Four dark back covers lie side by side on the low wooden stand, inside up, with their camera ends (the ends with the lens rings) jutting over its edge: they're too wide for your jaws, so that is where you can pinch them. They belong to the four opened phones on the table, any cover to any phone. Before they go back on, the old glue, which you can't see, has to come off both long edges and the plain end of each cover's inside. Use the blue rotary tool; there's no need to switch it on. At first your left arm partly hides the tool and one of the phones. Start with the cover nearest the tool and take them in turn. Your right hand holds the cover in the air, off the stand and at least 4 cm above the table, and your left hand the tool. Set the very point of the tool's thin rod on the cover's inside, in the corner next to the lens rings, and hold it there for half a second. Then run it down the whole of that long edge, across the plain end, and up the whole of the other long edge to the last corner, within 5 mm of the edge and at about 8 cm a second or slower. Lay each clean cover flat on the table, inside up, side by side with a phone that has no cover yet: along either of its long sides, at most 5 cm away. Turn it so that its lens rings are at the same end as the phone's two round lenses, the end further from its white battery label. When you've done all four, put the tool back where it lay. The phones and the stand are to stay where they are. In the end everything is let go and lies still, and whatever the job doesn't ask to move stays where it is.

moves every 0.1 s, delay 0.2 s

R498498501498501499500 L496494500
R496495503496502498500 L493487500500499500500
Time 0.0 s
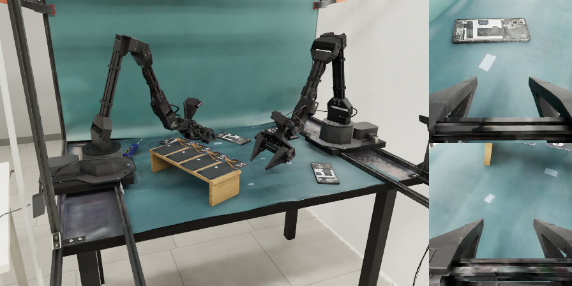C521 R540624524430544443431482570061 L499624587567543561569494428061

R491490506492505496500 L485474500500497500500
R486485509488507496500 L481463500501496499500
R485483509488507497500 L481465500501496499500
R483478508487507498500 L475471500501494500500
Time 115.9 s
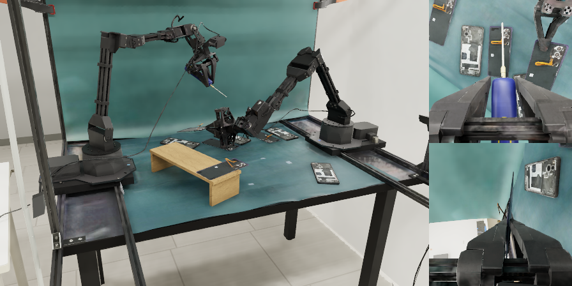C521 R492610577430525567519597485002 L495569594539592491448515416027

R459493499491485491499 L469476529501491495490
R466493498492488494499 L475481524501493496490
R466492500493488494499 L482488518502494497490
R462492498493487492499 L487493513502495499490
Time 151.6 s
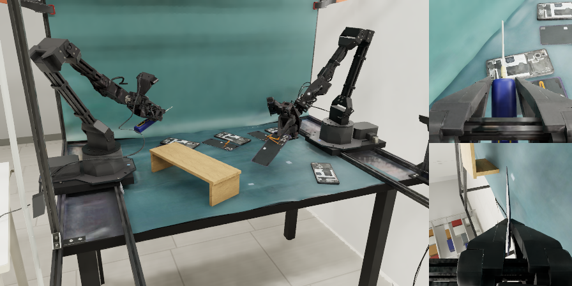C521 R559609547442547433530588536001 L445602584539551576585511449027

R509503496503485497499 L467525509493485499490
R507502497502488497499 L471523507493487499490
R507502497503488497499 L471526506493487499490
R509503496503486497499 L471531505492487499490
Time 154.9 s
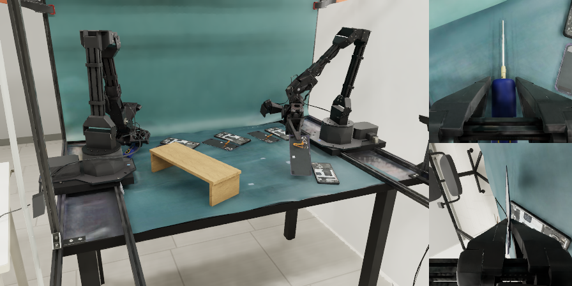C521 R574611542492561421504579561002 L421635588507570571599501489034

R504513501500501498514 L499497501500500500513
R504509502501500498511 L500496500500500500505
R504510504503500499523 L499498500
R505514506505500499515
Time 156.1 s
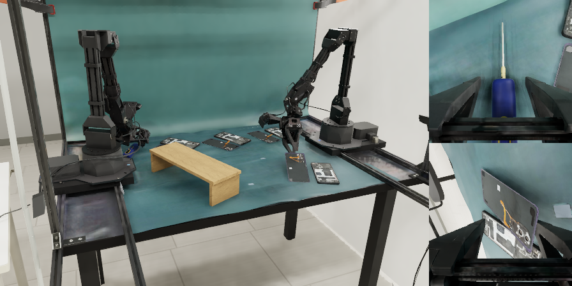C521 R573626544493570429506571570060 L421634588508569572599501489052

R506505511515499499500
R502501512512498501500
R500499511510498502500
R501499510507498501500
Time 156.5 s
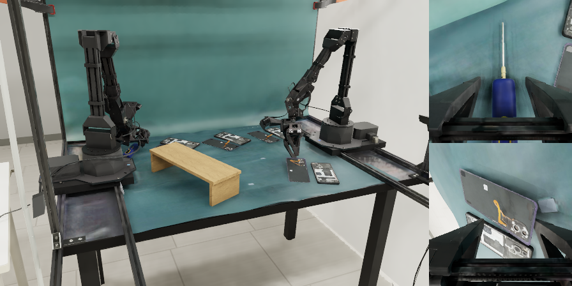C521 R575630548495582442509558581060 L421634588508570571599501489052

R501498509504498502500
R501497510503499501500
R501497510
R500498508
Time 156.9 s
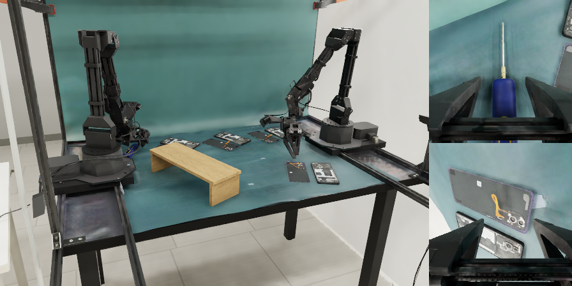C521 R575629550496584446507554584060 L421634588508570571599501489052

R499498506
R500499504
R499499503
R499499503
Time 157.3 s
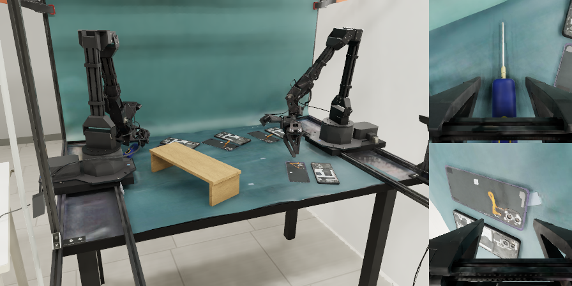C521 R575629551496585447507553584060 L421634588508570571599501489052

R499499503
R500499503
R500500502
hold
hold
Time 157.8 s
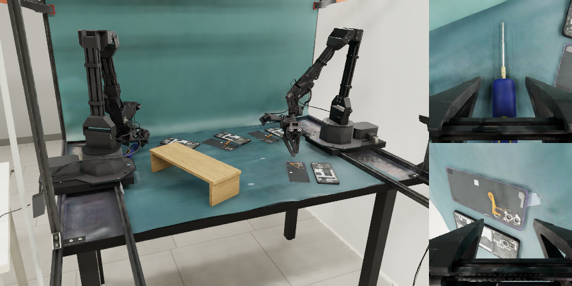C521 R575629552495585447507553584060 L421634588508570571599501489052

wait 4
R502492501 L500492500
R501484502 L500485500
R500468503 L500470500
R498456503 L500460500
R497458502 L501462501
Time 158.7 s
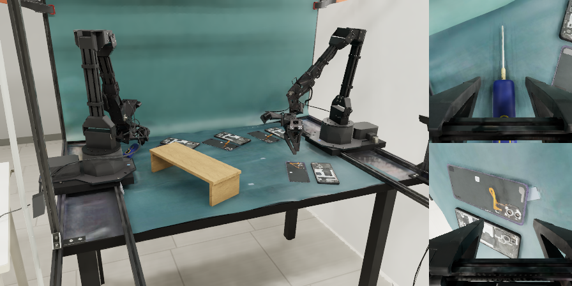C521 R576622553496585447509553584060 L421627588507570571599502488052

R497466501 L502471500
R496480501 L503485501
R495490500 L503493502500498497500
R495495499 L502498502
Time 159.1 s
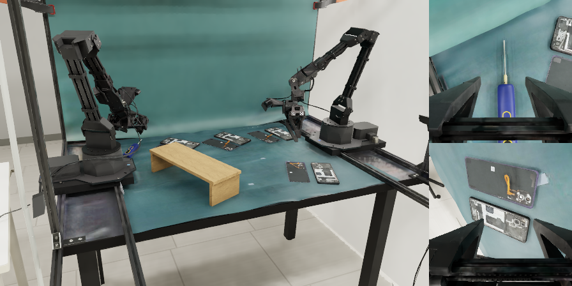C521 R576613553496585447508553584060 L421618587507569572599502488052

R495496499 L503499503
R495496499 L503499502
R495496499 L503499502
R496497499 L503499502
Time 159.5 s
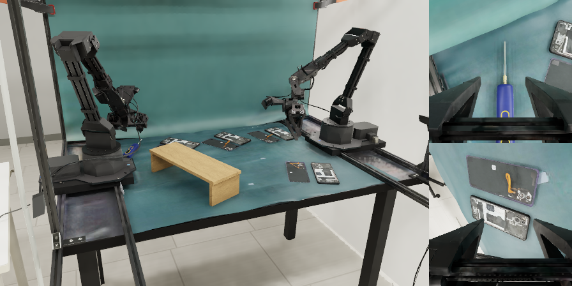C521 R576612553496585447508553585060 L421618588507569572600500490052

R498498499 L502500502
hold
hold
hold
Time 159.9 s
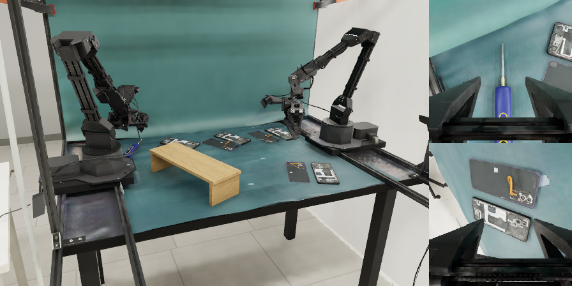C521 R575612553495585447507553584060 L422618588508569572599500490052

hold
hold
hold
hold
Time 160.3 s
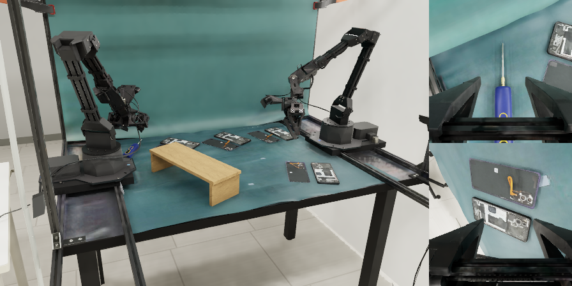C521 R575612553495585447507553584060 L422618588508569572599500490052

hold
hold
hold
hold
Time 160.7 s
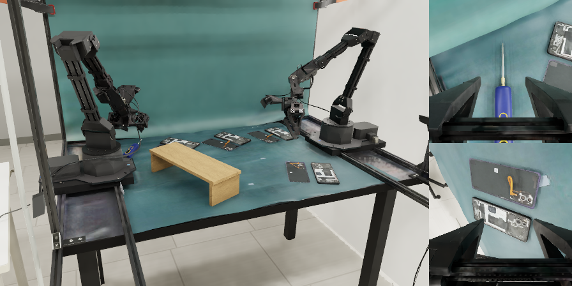C521 R575612553495585447507553584060 L421618588508569572599500490052

hold
hold
hold
